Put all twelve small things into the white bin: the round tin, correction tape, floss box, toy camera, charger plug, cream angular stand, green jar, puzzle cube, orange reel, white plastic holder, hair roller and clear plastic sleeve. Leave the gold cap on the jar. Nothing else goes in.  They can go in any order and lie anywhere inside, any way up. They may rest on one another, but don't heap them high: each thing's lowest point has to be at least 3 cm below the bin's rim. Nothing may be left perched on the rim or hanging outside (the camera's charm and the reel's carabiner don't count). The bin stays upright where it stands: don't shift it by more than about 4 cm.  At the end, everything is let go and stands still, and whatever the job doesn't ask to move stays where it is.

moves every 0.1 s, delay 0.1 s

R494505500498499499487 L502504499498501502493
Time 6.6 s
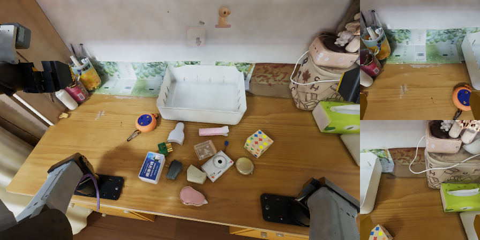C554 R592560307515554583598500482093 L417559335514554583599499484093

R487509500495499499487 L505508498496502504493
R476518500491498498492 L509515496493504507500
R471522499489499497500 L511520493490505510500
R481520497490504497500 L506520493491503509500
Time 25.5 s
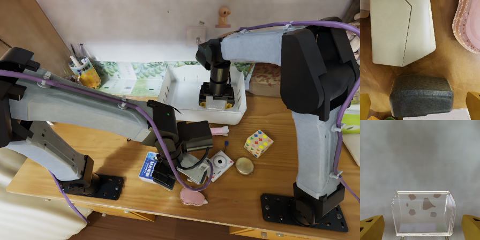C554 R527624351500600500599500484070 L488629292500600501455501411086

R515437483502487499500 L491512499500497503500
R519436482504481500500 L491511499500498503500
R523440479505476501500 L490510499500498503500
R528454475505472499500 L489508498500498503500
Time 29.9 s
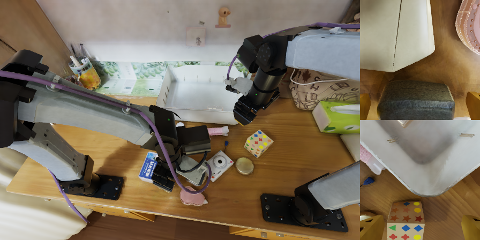C554 R550610328500600509577494564070 L487632291499600500457500410086

R501497501
R501498501
hold
hold
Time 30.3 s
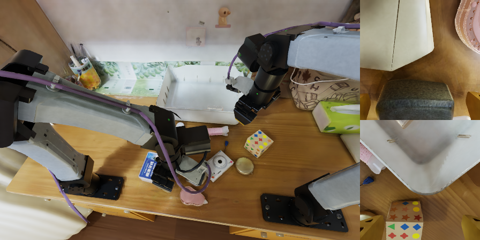C554 R550609328500599510577493564070 L486632291498600500457500410086

hold
hold
R500500500500500500473 L500500500500500500460
R500500499499500500473 L500500500500500500460
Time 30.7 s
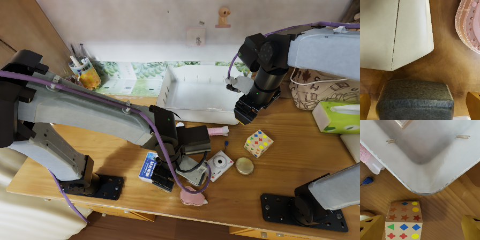C554 R550609329500599511576493564064 L486632291498600500457500410077

R500500499500500500485 L500500500500500500460
L500500500500500499460
L500500500500500500460
L500500500500500499460
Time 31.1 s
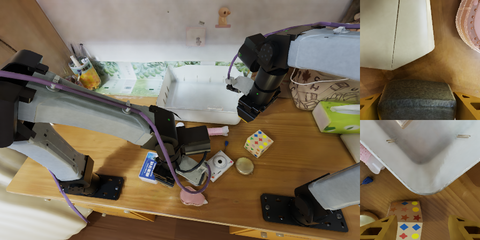C554 R550609328500599511576493564044 L486632291498600501457500410060

L500492500
L500484500
L501470501
L503455503
L509454504500499496490
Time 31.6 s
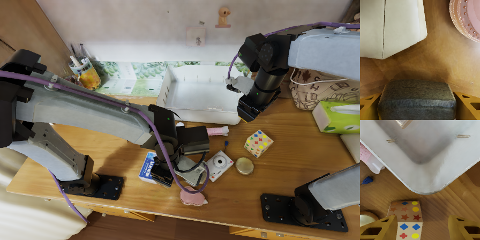C554 R550609328500599511576493564044 L484632291494600500457498410060

L508456516501498495490
L503462526501498497490
L502463536501497497490
L503468529501499496490
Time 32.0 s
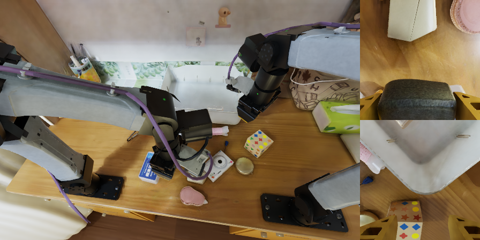C554 R550609328500599511576493564044 L486620295496600500460499408060

L505470530502500495490
L504470533502501496490
L506467541503499495490
L506472535503500495490
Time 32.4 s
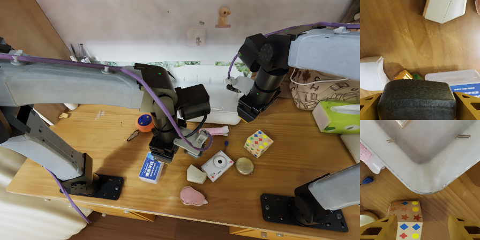C554 R550609328500599511576493564044 L487613305498600501464500407060

R503499499500498500500 L504476533502501496490
R506498498500497499500 L503479535501501498490
R509497497500495499500 L505476543502499497490
R508498497500496499500 L506480535502500497490
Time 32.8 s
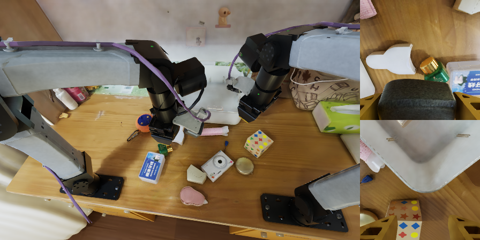C554 R551609328500599511576493565044 L488606315501600503467503406060

R511498494500493499500 L504484535502501497490
R514497492500490499500 L503486537501501498490
R516495491500488498500 L505486546502499497490
R512495494500490499500 L505489538502499497490
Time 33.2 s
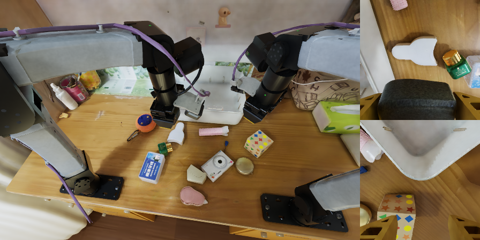C554 R555608327500599513572491569044 L488602326502600505470505405060

R508496492500488498500 L505491537502500496490
R506498489499486497500 L504494539502500497490
R507497487499484497500 L506494548502499496490
R506497490499487498500 L505495540502499496490
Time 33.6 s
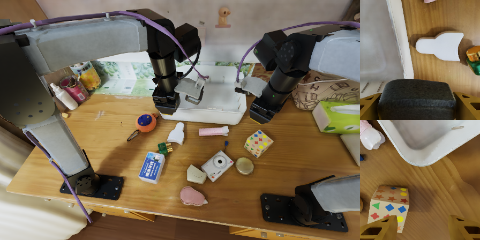C554 R557606326499599516563488576044 L489601338503600506473507404060

R501498489499487497500 L505497539502500496490
R496499488498486497500 L506499540502500495490
R492499487498484496500 L508501549502499494490
R492499489498486497500 L507501540502499495490
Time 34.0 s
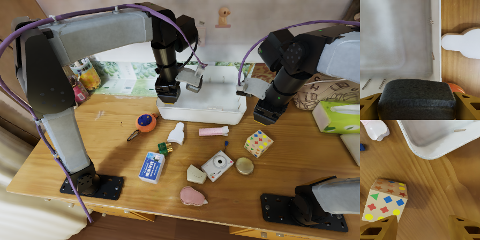C554 R558605325499598519556485582044 L489601347503600507476508403060

R486500488498486496500 L507507538502499494490
R480501488498485496500 L509512536502500493490
R473501488498484495500 L511517544503499492490
R480501490498488496500 L511513540504499492490
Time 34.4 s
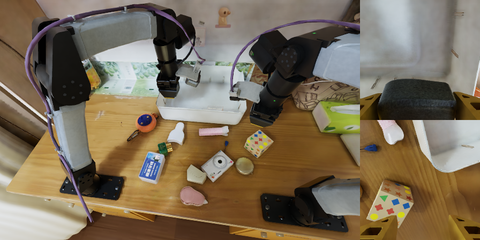C554 R552604323499598521541482589044 L488606358502600506480506402060

R475502493498489496500 L513514542505500491490
R468503496498488495500 L515513542506500491490
R458503497499486495500 L516517547506500490490
R454503501500488496500 L514523542505499491490
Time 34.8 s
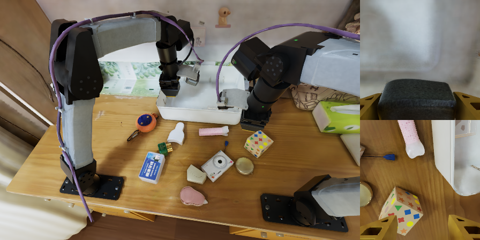C554 R543604320499598520525480595044 L489613367503600506483507402060

R454502504501491497500 L512525533505500491490
R455502505501493497500 L512523527505501491490
R456503506501494498500 L512523519504502492490
R459503507502496498500 L510524516503502493490
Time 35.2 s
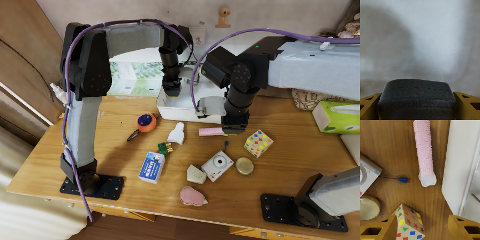C554 R529606319501598520511480597044 L490621373505600509484509402060

R465503507502497499500 L508524514502501494490
R473503507 L507517513502501494490
R477504506501499500500 L507512514503501494490
R479505506 L507510513503501494490
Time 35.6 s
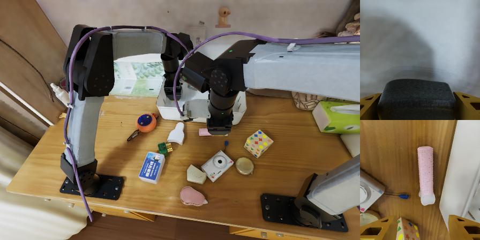C554 R521607320501598521505479598044 L491627374505599509484509402060

R478505506501499500500 L506510512502501494490
R479505505 L506509511502501495490
R481505505501499500500 L505509511502501495490
R484504505 L505508511501501495490
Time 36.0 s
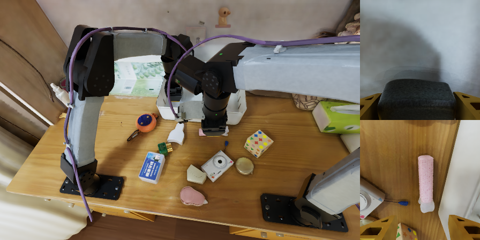C554 R517608320502598521503479598044 L491628374506599510484511402060

R484504505 L505507510501501495490
R483505505 L505506511501501495490
R482505505501500500500 L505505511501501495490
R484505504 L505504511501501495490
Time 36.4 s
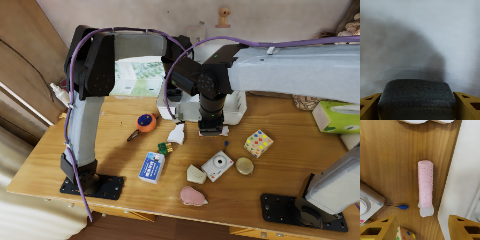C554 R515609321502598522502478598044 L491629374506599510484510402060

R487503504 L505504511501501495490
R489502504 L505504511502501495490
R490502505 L505503511502501495490
R490502504 L505503511502501495490
R490502504 L505503510501501495490
R490502504 L505504510501501495490
R490502504 L505503510501501495490
R490502504 L505504510501501495490
R490502504 L505503510501501495490
R490502504 L505504510501501495490
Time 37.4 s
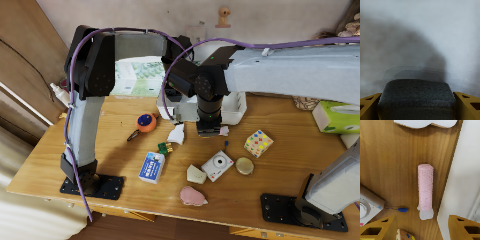C554 R514609321502598522501478598044 L491629374506599510484511402060

R492503503 L505503510501501495490
R495502501 L505503510501501495490
R498501501 L505503510501501495490
L505503510501501495490
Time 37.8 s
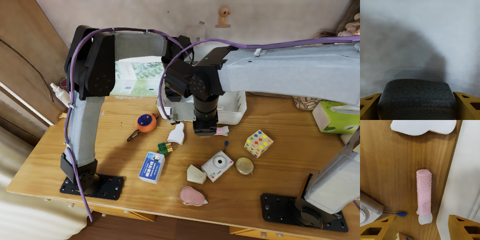C554 R512610322502598522502478597044 L491629374506599510484511402060

L505504510501501495490
L504503510502501496490
L504501508502501497490
L504499505502501497490
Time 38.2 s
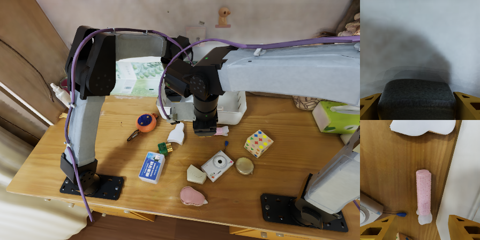C554 R512610322502597522502478597044 L491630375508599510484511402060

L504499504
L503500504
L503500503
L503500503
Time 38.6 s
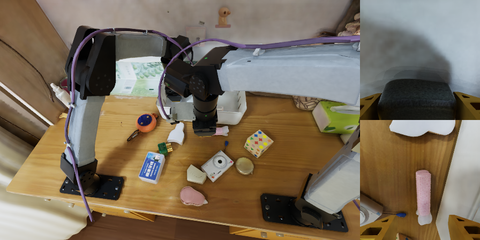C554 R512610322502597522502478597044 L492630376509599510484512402060

L502500503
L502500503
R499506500 L502500503500500498514
R498513501 L502500503500500498513
R498523502 L502500503500500498512
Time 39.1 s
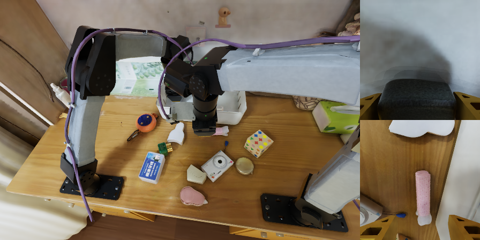C554 R511610322501597523502477597044 L492630376509599510484512402065

R500533502 L502500503
R503539502 L502492503
R504539504 L502484503
R504533506 L502469503
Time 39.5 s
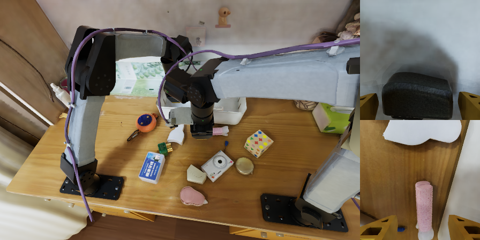C554 R510618323501597523502477597044 L492630376510599510484511402071

R504528506 L501456502
R505522504 L498458499
R507519504 L490457490501495498500
R509519503 L483455483501491497500
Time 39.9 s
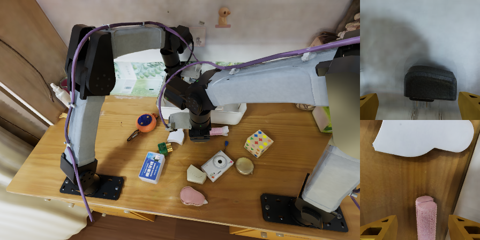C554 R508624325500597523503477597044 L494623378511599512484514402071

R510519503 L479446479502487495500
R511520502498499498500 L477441477504483493500
R511519501498498497500 L475445475504481492500
R510517500498498498500 L476457476503482493500
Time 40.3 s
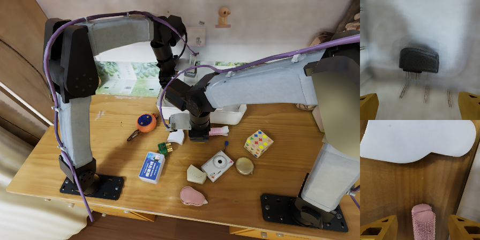C554 R508628326500597524504476597044 L488611373513598515495516401071

R510516499498498498500 L475468475503480491500
R511515499497499497500 L472476473503477490500
R511514498497499497500 L470482471504475488500
R511512498497499497500 L474480477507473485500
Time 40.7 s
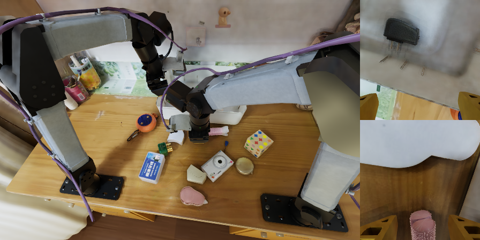C554 R508630327500597524503476597044 L478605362514598516513514402071

R510509498498499498500 L477480480509473483500
R510508497498499498500 L478482481509473482500
R511508497498499498500 L478485481508474482500
R511508497497499497500 L478487482508474481500
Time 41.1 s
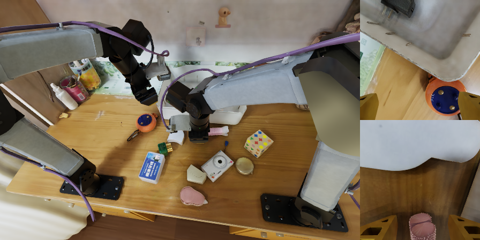C554 R508630328499597525503476597044 L468603353518596522535514407071

R512508496497499497500 L478494482507474481500
R512508496497499497500 L480499484507476481500
R512508496497499497500 L488498491507482485500
R512508496497499497500 L493498496507485486500
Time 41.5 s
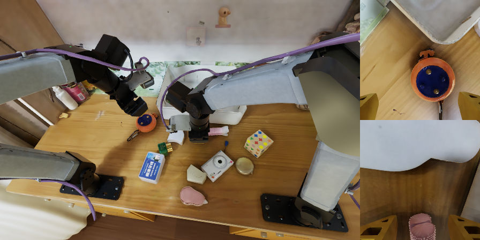C554 R508630328499597525503475597044 L457606343525592530560510421071

R512508496497499497500 L496498499507487487500
R510507496497499498500 L493499497506488488500
R506505497 L496495500506491490500
R502502497 L499493502507492490500
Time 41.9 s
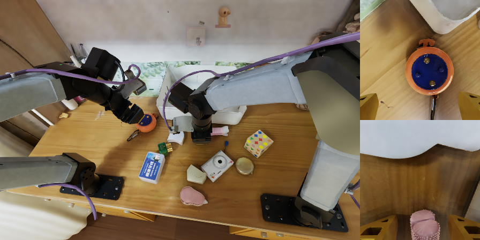C554 R510632327501597523503477597044 L453609340528590533569505428071

R501501498 L500494503507493491500
R501501498 L498495502506493492500
R501501498 L498494503506494492500
R501501498 L500493504506495493500
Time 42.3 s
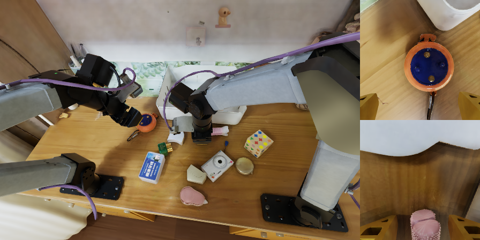C554 R511632327501597523502477597044 L452611338530589535574502432071

R501501498 L500493503506495493500
R501501498 L500493503506495493500
R501501498 L500493504507495493500
R501501498 L501492505507496494500
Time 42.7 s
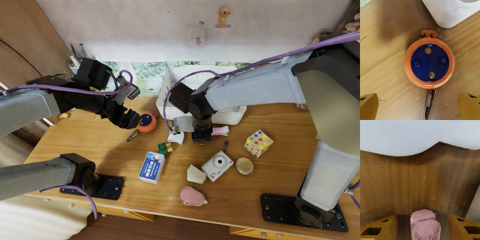C554 R511632327501597523502477597044 L450612337531588536576501435071

R501501498 L503491507506497495500
R501501498 L503490508506498495500
R501501498 L503490508506498496500
R501501498 L503490508506498496500
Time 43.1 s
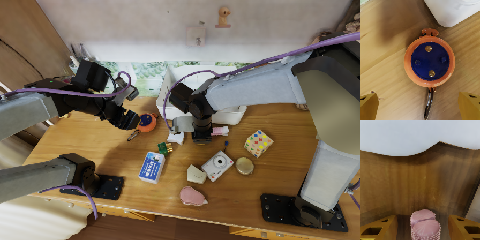C554 R511632327501597523502477597044 L450612336531587537577500436071

R501501498 L504490507506498496500
R501501498 L504490507506498496500
R501501498 L504490507506499496500
R501501498 L504490507506499496500
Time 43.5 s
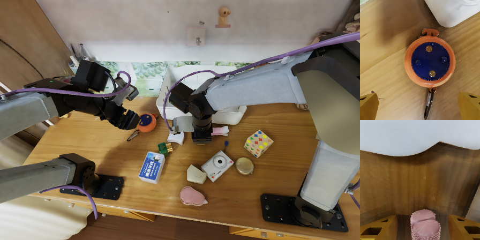C554 R511632327501597523502477597044 L450612336531587537577499436071

R501501498 L504490507506499496500
R501501498 L504490507506499496500
R501501498 L504490507506499496500
R501501498 L503490507506499496500
R501501498 L503491507506499497500
R501501498 L502494505504499498500
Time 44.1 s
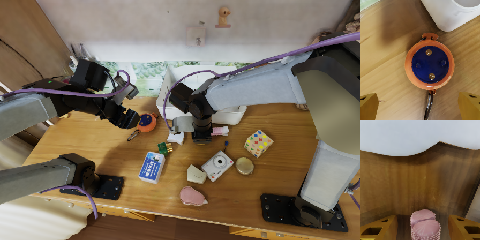C554 R511632327501597523502477597044 L450611337533586539577500436071

R501501498 L501497503502499499500
R501501498 L501498502
R501501498 L501498502
R501501498 L501498502
R501501498 L501498502
R501501498 L501498502
R501501498 L500498502
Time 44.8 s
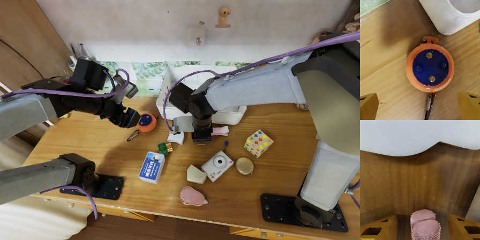C554 R511632327501597523502477597044 L451610338533585541578500437071

R501501498 L500498502
R501501498
R501501498
R501501498500500500460 L502503497501500500520
